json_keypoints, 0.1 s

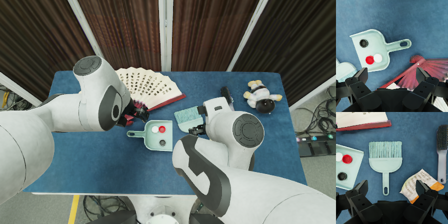R 438 -157 150, 32 10 -94, 30 -95 0, 85. L 466 115 146, -3 -16 -99, 22 96 -17, 85. Camera 211 -32 850, 37 2 -93, 4 -100 -1
{"right": {"points": [398.9, -169.2, 262.6, 421.7, -107.2, 149.5, 453.6, -207.2, 149.8]}, "left": {"points": [469.3, 135.0, 264.1, 477.1, 165.7, 137.0, 453.9, 64.9, 154.6]}}

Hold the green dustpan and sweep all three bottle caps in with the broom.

{"right": {"points": [399.1, -169.4, 262.1, 421.6, -107.5, 148.9, 454.1, -207.3, 149.4]}, "left": {"points": [469.9, 134.1, 266.1, 478.0, 164.2, 138.9, 454.2, 64.0, 156.7]}}
